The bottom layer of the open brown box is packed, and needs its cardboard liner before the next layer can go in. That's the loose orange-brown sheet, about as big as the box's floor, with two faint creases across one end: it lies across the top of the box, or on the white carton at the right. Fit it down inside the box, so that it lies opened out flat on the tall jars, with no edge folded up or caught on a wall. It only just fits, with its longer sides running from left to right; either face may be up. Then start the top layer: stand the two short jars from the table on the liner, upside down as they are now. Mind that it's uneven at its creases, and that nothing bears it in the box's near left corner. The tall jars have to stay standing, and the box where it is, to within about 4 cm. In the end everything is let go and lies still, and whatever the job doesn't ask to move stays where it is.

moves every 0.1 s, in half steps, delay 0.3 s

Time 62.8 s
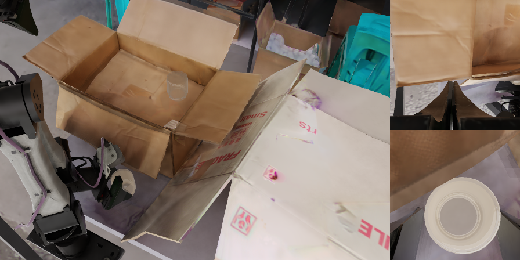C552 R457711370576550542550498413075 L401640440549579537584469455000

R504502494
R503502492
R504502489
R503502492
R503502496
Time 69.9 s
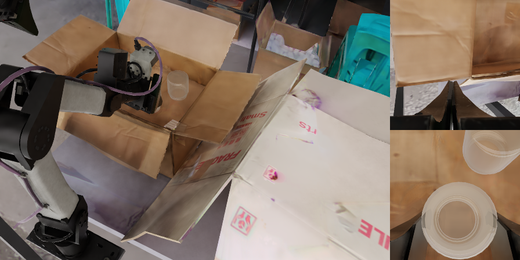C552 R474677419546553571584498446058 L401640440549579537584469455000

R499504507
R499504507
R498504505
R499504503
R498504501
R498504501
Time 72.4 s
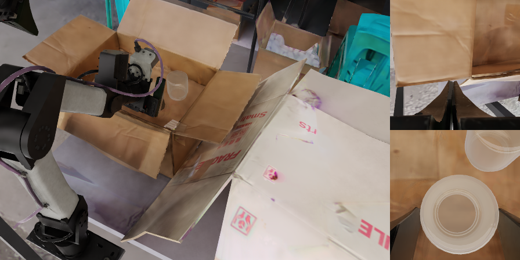C552 R474676419544553572585499448079 L401640440549579537584469455000

R490398445478498510505
R487398435476496514505
R487404426470496516506
R486412423467496515500
R485450436473496513500
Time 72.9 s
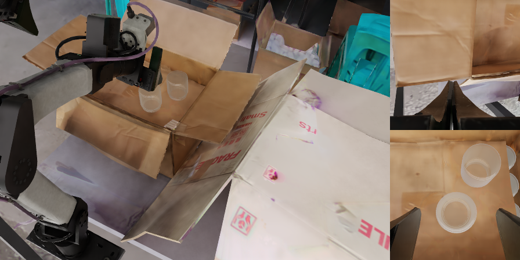C552 R473651417544552573586500449082 L401640440549579537584469455000

R487490449477496508500
R488518461481498507500
R493512475486498504500
R497502484495500503500
R499496489
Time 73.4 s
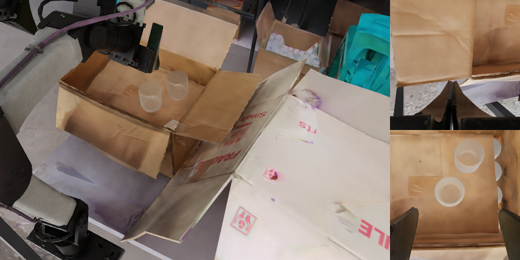C552 R472636410539562568587500450086 L401640440549579537584469455000

R502492495
R503490496
R502488499
R501488502
R501490502
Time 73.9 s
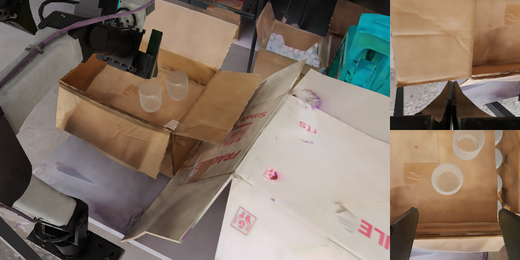C552 R472638407538567564587499450086 L401640440549579537584469455000

R500494500
hold
hold
hold
hold
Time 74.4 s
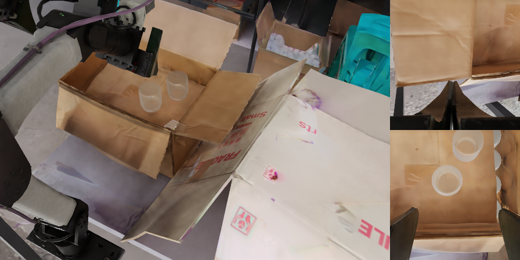C552 R472637407538566565587499450086 L401640440549579537584469455000

hold
L500500500500500500540
L500500500500500500540
L500500500500500500540
L500500500500500500540
L500500500500500500540
L500500500500500500525
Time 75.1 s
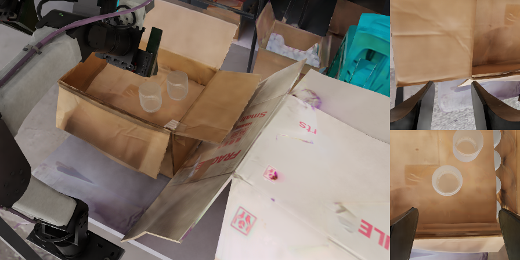C552 R472637407538565565587499450086 L401640440549579537584469455039

L500500500500500500507
hold
hold
hold
hold
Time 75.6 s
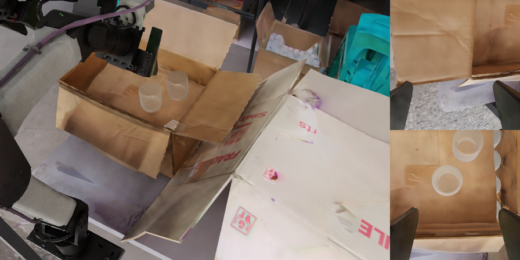C552 R472637407538565565587499450086 L401640440549579537584469455086

hold
hold
hold
hold
hold
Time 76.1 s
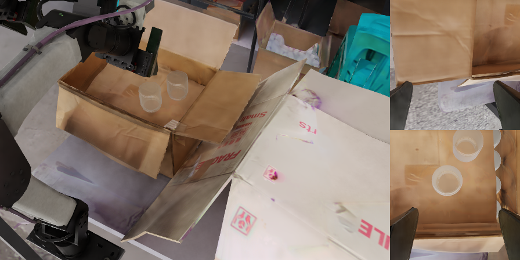C552 R472637407538565565587499450086 L401640440549579537584469455086

hold
hold
hold
hold
hold
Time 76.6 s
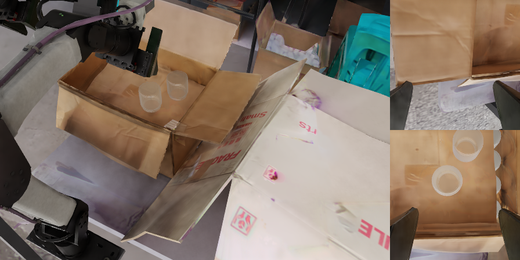C552 R472637407538565565587499450086 L401640440549579537584469455086

hold
hold
hold
hold
hold
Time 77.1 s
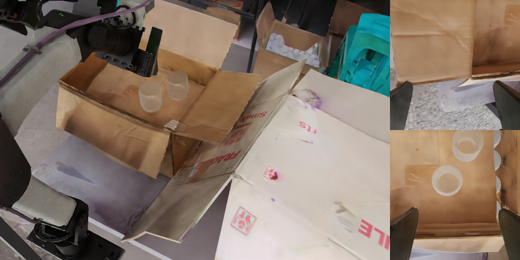C552 R472637407538565565587499450086 L401640440549579537584469455086

done
